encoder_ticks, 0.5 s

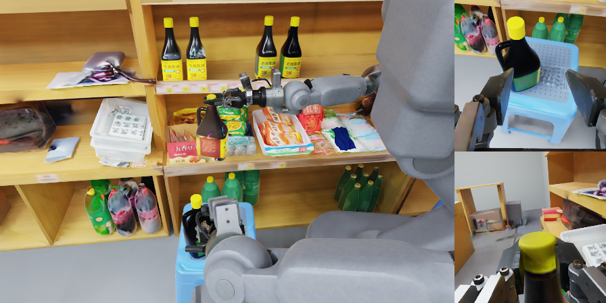R joints -73 67 15 111 19 -2 14, 556 -162 407, 99 17 -1, 17 -99 0, 29. L joints 25 -24 24 -82 -41 -2 57, 474 249 306, 23 -77 -59, -96 -29 0, 51. Camera 397 704 870, 8 -79 -61, -99 -10 -1
1223,2807,2222,3306,2260,2028,2202,29,2335,1777,2318,1118,1582,2024,2700,51

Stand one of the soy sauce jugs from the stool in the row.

1247,2884,2285,3510,2225,1772,2421,0,2335,1777,2318,1118,1582,2024,2700,52
